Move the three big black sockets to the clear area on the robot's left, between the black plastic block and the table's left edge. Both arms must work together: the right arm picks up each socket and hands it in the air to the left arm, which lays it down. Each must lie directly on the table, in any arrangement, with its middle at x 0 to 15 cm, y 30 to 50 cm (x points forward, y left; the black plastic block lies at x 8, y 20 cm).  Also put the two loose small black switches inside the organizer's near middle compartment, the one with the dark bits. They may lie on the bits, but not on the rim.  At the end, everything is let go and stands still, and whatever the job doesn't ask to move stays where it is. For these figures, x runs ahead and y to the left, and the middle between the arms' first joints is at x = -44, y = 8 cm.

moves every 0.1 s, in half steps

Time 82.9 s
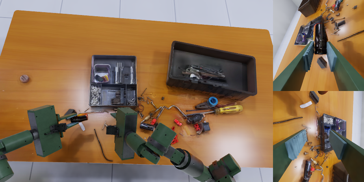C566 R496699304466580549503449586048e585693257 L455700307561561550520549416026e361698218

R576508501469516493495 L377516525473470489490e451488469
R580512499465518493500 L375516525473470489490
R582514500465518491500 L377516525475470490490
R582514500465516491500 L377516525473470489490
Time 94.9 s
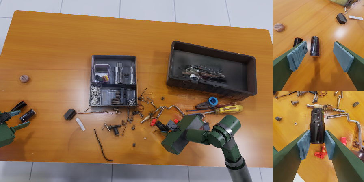C566 R548717300470591528568500573028e621697234 L405716309548574547569501428058e349697202

R417444508529470489490 L607452490531534513500
R395460508533464487490 L620464485533538513500
R385472509535462487490 L620466485531536513500
R381472507535462487490 L624468485531534513500
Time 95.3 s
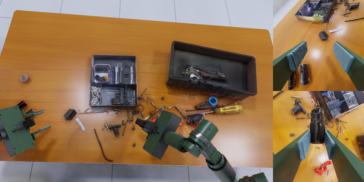C566 R527708302469586541547476585028e610696245 L429707306554568550546526415058e356699206

R381474507535462487490 L626466486533536513500
R381472509535462487490e428494540 L624466485531536513500
R381472507533464487490e426490537 L622466487531536511500
R389474506531466489490 L616468487529534511500
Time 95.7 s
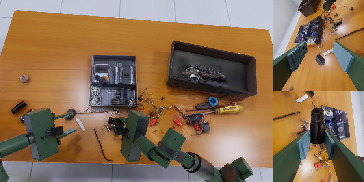C566 R499701304463576554514447584028e594694255 L459699302563560550515553417058e366701215

R399476505529468491490 L606470488527530511500
R433484504519480494490 L575480491519522508500
R460490502513488495490 L545486494512512505500
R480496500506494499490 L518492498506506503500
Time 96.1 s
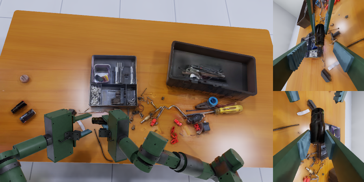C566 R486699305459570558500436577028e587691260 L473695300567557548501564423058e373701221

R494498499 L504498500
hold
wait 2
L509506509
L521514516
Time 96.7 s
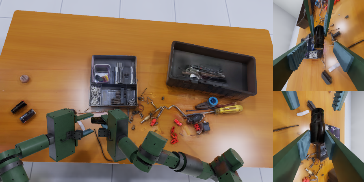C566 R486699305459570558500436577028e587691260 L475696302567557548500564423058e374701222

L522516518
L522514518
L513506511500500498460
L504500502500500498460e511506495
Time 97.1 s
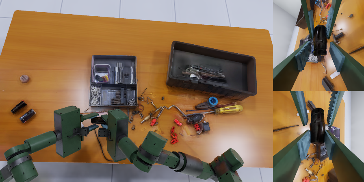C566 R486699305459570558500436577028e587691260 L478699305567557548500564423041e377701223

L500500500500498500460e511504495
L500498500500498500474
L500500500500500500474
L500500500500500500474
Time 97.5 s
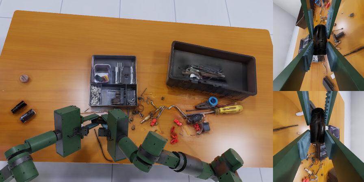C566 R486699305459570559500436577028e587691260 L478699305566557548500564423027e378701223

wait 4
R500500500500500500529
R500500500500500500529
R502500500500500500521
hold
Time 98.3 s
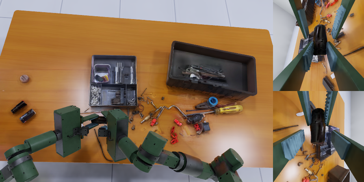C566 R486699305458570558500436577056e587691260 L478699305566557548500564423027e377701223

hold
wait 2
R506500501496508502500 L488502501496496500490
R512500501494516503500 L478502500492494497490
R528500499487532507500 L456502498488488495490
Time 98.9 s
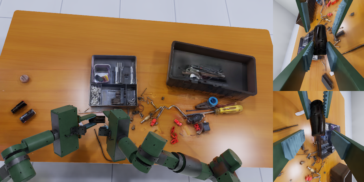C566 R487698305461570559505438578056e586691260 L476698305566558548502562422027e377701222

R543504496479546510500 L432502498483480492490
R547510488475556514470 L412508496477472490490
R550514483470564515470 L400514493471468489490
R544518478470564515485 L396518492471466489490
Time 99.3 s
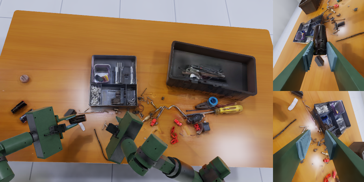C566 R498700303481580557550458575030e575696252 L455700304559563551527544414027e370703214

R538520475470564515500 L398518493471466487490
R539526471470564515500 L398520491471468487490
R537528467470564515500e443518447 L396520490471468489490
R535528467470566515500e441514444 L396520490471468489490
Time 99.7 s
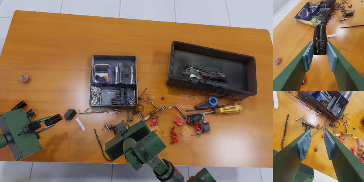C566 R507706297496590544586481547028e563699243 L432704303552569551552521417027e363703206

R533528469470566515500 L394518492473468487490
R531528471470564515500 L407530489471468487490
R528526475470564515500 L414540492471468489490
R526530474477550512500 L446552495484482495490
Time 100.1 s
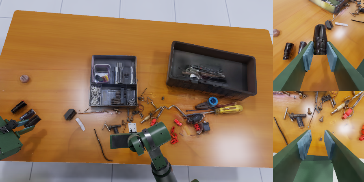C566 R514712291502597524600497503028e555701234 L414710301547574548571501429027e358702200

R526534474483538508500e478510452 L472560495
R518536482490520503500e488512455 L488546495e489500469
R507536489 L496532498e492498483
R504520496 L500514500
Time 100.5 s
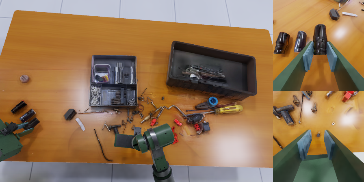C566 R517719288502599517599500490028e553703227 L411720301547575548572500430027e357702194

R500504498
hold
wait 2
R500514500500502500500 L500510500
R502528500500506500500 L500520500
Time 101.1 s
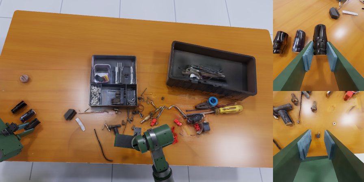C566 R517721288502599517599500489028e553703226 L411721301547574548571500430027e357702193

R500532498500508500500 L500524500
R500534498500506500500 L500528500
R500528498 L500522500
R500520498 L500516500
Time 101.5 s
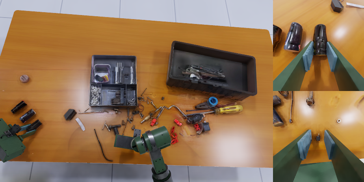C566 R517726288502599517599500485028e554705222 L411726301547575547571500430027e358703191

R500510498500500500473e495502486 L500508500500500500517
R500504500500500500473e493500489 L500502498500500500517
R500502500500500500489 L500500498500500500511
R500500500500500500495
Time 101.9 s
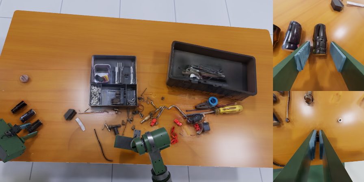C566 R517728288503598517599500485007e554705221 L411727300547575547571500430043e358703191

R500500500500500500495
R500500500500500500495
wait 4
R500484500 L500488500
R500468500 L500474500
R497440508 L494446495
R493418513 L489422491
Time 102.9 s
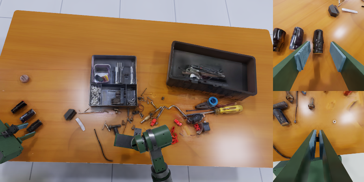C566 R517719288503599516599499485007e552703226 L410719299547575547571499430043e356702192

R483436531506476501495 L470430473
R476462546508452499495 L456442458
R468482563510438499495 L463462468
R463492577512430499495e521486552 L476486476
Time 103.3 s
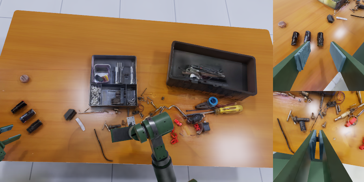C566 R511711299495597522597499524007e553698238 L403707293547574548571500430043e349698191

R460496581514430497495e525484555 L489496489
R458498583514430499495 L496502498
R460498583512428499495
R462498581512430497495
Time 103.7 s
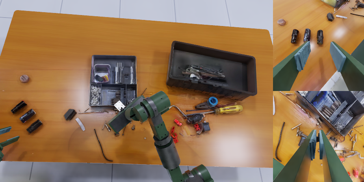C566 R502711316483595526569493572007e559694251 L402708292547575548572500430043e348698190

R462498581512430497495
R460498581512428499495
R461500577512432499495
R463502573510434499495
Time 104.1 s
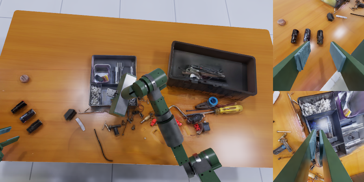C566 R494712331472593523527485595007e563686262 L402708292547575548572500430043e348698190

R467520555508456499495
R472540540504480500495
R478550522500492500495
R481548512
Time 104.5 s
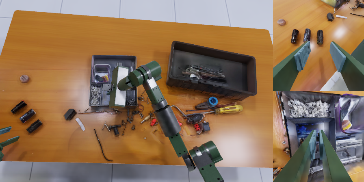C566 R488720341468593519506482598007e562681268 L402708292547575548572500430043e348698190

R485536507
R490524503
R496510502
hold
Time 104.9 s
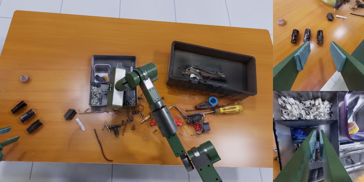C566 R486724342467593520506481598007e561681267 L402708292547575548572500430043e348698190

hold
hold
R500500500500500500514
R500500500500500500512
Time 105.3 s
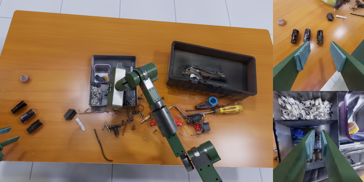C566 R486724342467593520506481598014e561681267 L402708292547575548572500430043e348698190

hold
hold
hold
hold
R504488498
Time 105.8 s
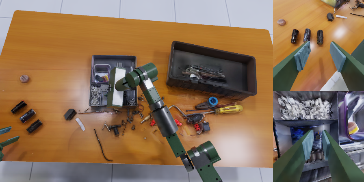C566 R486723342468593520506481598019e561681267 L402708292547575548572500430043e348698190

R509476495
R521452490
R531432487
R543454492498522500508
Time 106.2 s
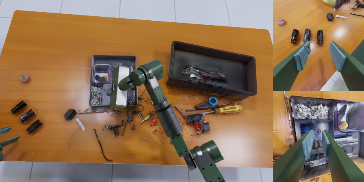C566 R490713340468593520509482598021e563682268 L402708292547575548572500430043e348698190

R552478499494544501508
R566494500492556503500
R576502501490566503500
R578504501490568501500
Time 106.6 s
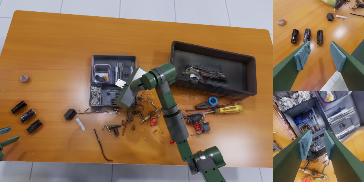C566 R505712340477594527552489585027e566685264 L402708292547575548572500430043e348698190

R578502501490568501500
R578504501490568503500
R580504501490568503500
R578504501490568503500
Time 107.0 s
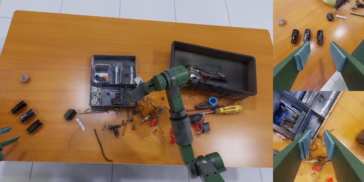C566 R522712340490596528588496547027e567688261 L402708292547575548572500430043e348698190

R578502501490568503500
R578502501490566503500
R578502503490568501500
R574504501490568501500
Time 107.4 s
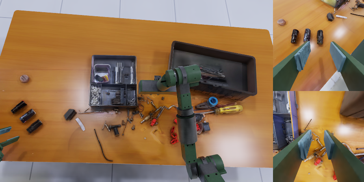C566 R539713340501597522600500496027e567688261 L402708292547575548572500430043e348698190

R570504500492566503500
R554512501494548503500
R540520502494534501500
R522526500496516500500e493506491
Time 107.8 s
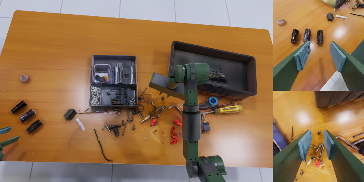C566 R550715341506598516593500464027e567687262 L402708292547575548572500430043e348698190

R508528499e493510485
R502516498
R500504500
hold
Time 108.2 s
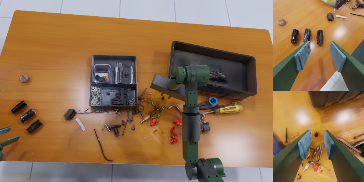C566 R552719341507599516593499462027e567689260 L402708292547575548572500430043e348698190

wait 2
R498514500500504500500
R496528502
R494534499500504500500
R496534500500506500500
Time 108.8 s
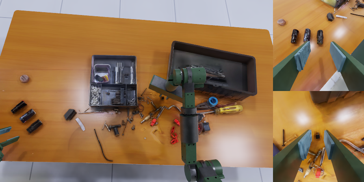C566 R551724341507598516591500460027e566690259 L402708292547575548572500430043e348698190

R498526500
R498520500
R500512500500500500474
R500502498500500500474
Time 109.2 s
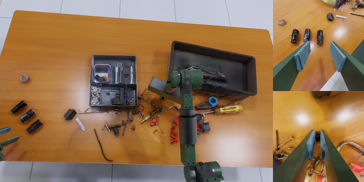C566 R550728341507598516591500459010e566691257 L402708292547575548572500430043e348698190

R500500500500500500489
R500500500500500500493
R500500500500500500493
R500500500500500500493
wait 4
R500486500
R500470500
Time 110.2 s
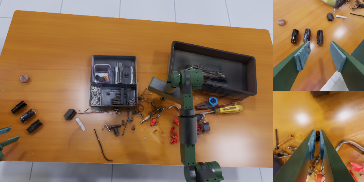C566 R550726341507599515591500459009e566690258 L402708292547575548572500430043e348698190

R494442497
R486416499
R470436499504476500493
R456462498508452499493
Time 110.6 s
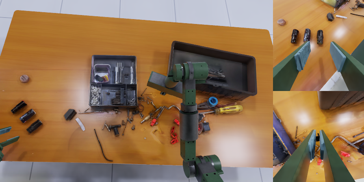C566 R547713341506598518594501466009e564687262 L402708292547575548572500430043e348698190

R440482496510438497493
R428496493510430497493
R423500491510428497493
R423500491510430497493
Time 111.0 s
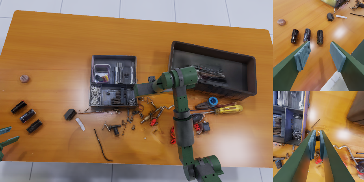C566 R530711339495596526597498524009e565688260 L402708292547575548572500430043e348698190

R420500493510430497493
R420500493510428497493
R423500491510428497493
R423500491510430497493
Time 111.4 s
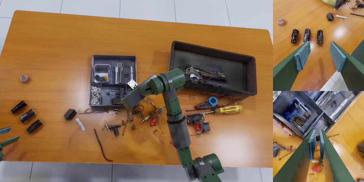C566 R512711337482594528569492572009e565688260 L402708292547575548572500430043e348698190

R421500491510430497493
R420498493510428497493
R424500493510430497493
R428504493510432499493
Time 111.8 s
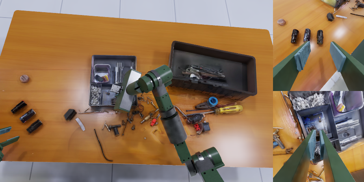C566 R496712335471593522521483596009e564685264 L402708292547575548572500430043e348698190

R444524499506456499493
R457542506502480498493
R469546509502492500493
R479546510
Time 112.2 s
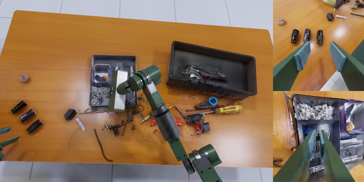C566 R487719337468592520506481598009e562684265 L402708292547575548572500430043e348698190

R487536507
R492524503
R496510502
hold
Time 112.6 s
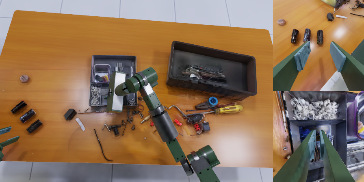C566 R486724338468592520506481598009e561685264 L402708292547575548572500430043e348698190

hold
hold
R498500500500500500514
R500500500500500500512
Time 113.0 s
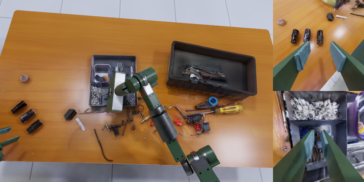C566 R486724338468592520506481598018e561685264 L402708292547575548572500430043e348698190

hold
hold
hold
hold
R504486496
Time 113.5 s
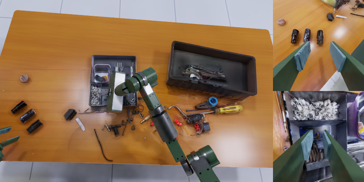C566 R486723338468592520506481598021e561684264 L402708292547575548572500430043e348698190

R511470493
R521442488
R530420483
R523434488
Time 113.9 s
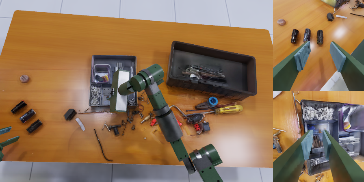C566 R489713334468593520505481598021e563684265 L402708292547575548572500430043e348698190

R515456493
R506480497
R502496500
hold
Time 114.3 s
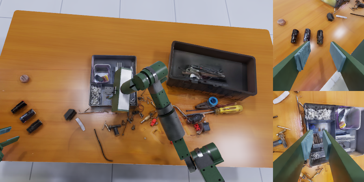C566 R491708333468593520505481598021e563683267 L402708292547575548572500430043e348698190

hold
hold
hold
hold
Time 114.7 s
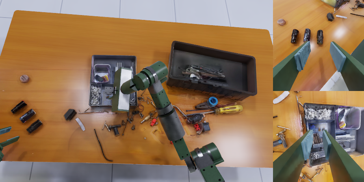C566 R491708333468593520505481598021e563683267 L402708292547575548572500430043e348698190

hold
hold
hold
hold
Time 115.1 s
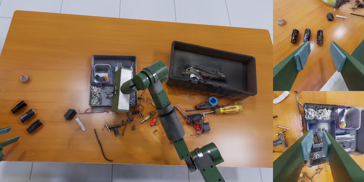C566 R491708333468593520505481598021e563683267 L402708292547575548572500430043e348698190

hold
hold
hold
hold
